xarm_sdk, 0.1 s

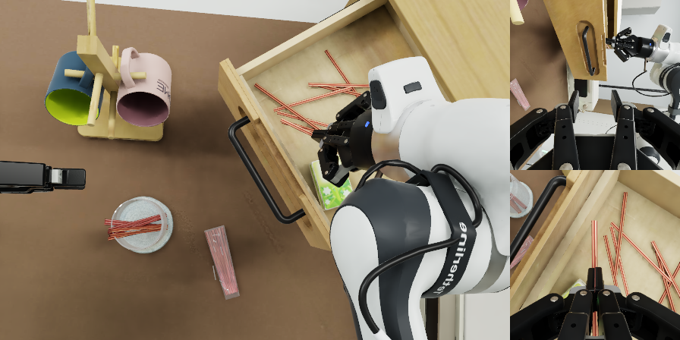R 676 -289 312, 16 34 -93, 91 -42 0, 3. L 595 31 344, 5 -97 -24, 2 -24 97, 44. Camera 553 -140 1010, 10 -8 -99, 5 -99 9
right.set_servo_cartesian([675.7, -288.8, 311.7, -179.8, -22.1, 65.2])
right.set_gripper_position(30)
left.set_servo_cartesian([594.9, 30.6, 343.8, 103.6, 0.2, 3.3])
left.set_gripper_position(430)

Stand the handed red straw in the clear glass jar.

right.set_servo_cartesian([683.6, -287.9, 356.6, -177.9, -24.9, 68.4])
right.set_gripper_position(1)
left.set_gripper_position(435)
